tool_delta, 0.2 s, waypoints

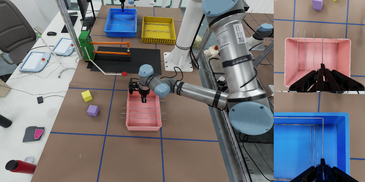R -166 907 1942, 0 100 1, 2 -1 100, 4. L 61 855 521, 0 100 0, -1 0 100, 4. Camera 1007, 2 82 58, 100 -2 0

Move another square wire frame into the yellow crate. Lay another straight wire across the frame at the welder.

R499501479501500500496 L499500495500500500496
